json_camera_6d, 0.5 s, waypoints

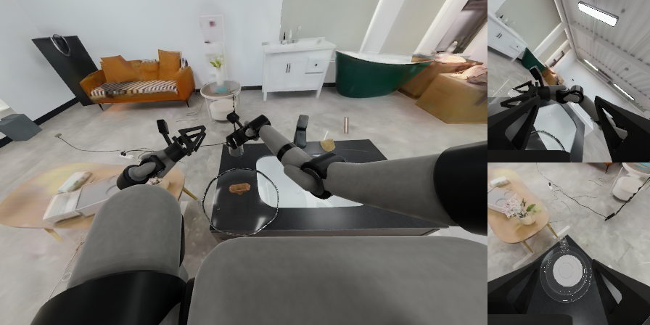R -47 -113 775, -51 14 85, 67 -55 49, 85. L -144 -105 539, 75 -64 19, 23 -2 -97, 90. Base. Camera 554, -5 -70 -72
{"right": {"position": [-0.047, -0.113, 0.775], "rotation": [-0.535, -0.823, -0.193, 0.671, -0.552, 0.495], "gripper": 0.085}, "left": {"position": [-0.144, -0.105, 0.539], "rotation": [-0.622, -0.772, -0.129, 0.227, -0.021, -0.974], "gripper": 0.090}, "base": [0.000, 0.000, 0.000]}

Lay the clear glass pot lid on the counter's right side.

{"right": {"position": [-0.042, -0.116, 0.768], "rotation": [-0.529, -0.828, -0.187, 0.677, -0.544, 0.495], "gripper": 0.090}, "left": {"position": [-0.144, -0.105, 0.539], "rotation": [-0.623, -0.772, -0.129, 0.227, -0.021, -0.974], "gripper": 0.090}, "base": [0.000, 0.000, 0.000]}
